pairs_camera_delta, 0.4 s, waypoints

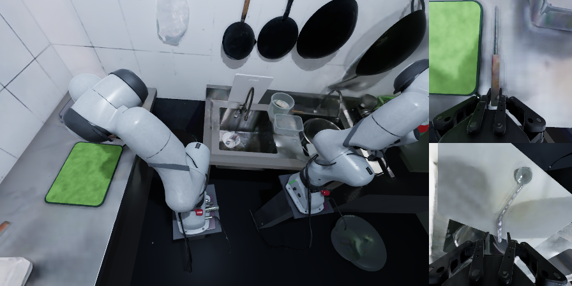R 838 35 1153, -28 24 93, -87 34 -35, 46. L -548 -36 1087, -28 54 79, 3 -82 57, 22. Camera 1274, 8 -55 -83

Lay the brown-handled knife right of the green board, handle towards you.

R: position x=-1 y=+1 z=+0 rotation rx=+0.1 ry=-0.1 rz=+0.0 grip=-1 | L: position x=+3 y=-7 z=+10 rotation rx=+1.1 ry=+0.3 rz=+0.6 grip=-22
